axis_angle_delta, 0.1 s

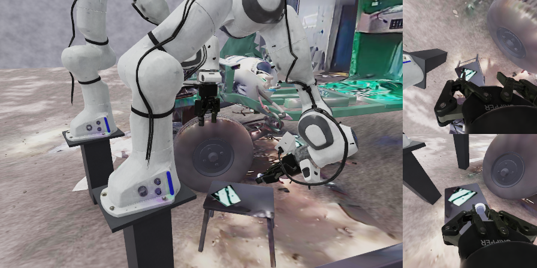R 397 -352 274, -35 70 -62, 90 44 -1, 30. L 317 -124 439, -9 -11 -99, 93 34 -12, 88. Camera -251 -892 761, 54 77 -35, 82 -57 0

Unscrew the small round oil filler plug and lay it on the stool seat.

right position: 0.2 -0.1 -0.3; rotation: 0.21 -0.80 0.56 1.2; gripper: 0.0
left position: -1.2 -0.5 -1.9; rotation: 0.64 -0.57 -0.51 4.9; gripper: 8.8
